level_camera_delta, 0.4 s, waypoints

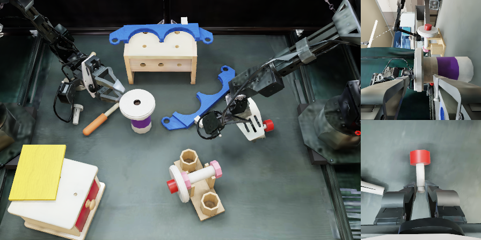R 218 826 516, 33 94 10, 28 1 -96, 11. L -144 756 577, 75 1 -66, 0 100 1, 38. Camera 857, 2 84 55, 100 -2 0

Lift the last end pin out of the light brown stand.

R500513501500501500489 L511497495500500499501
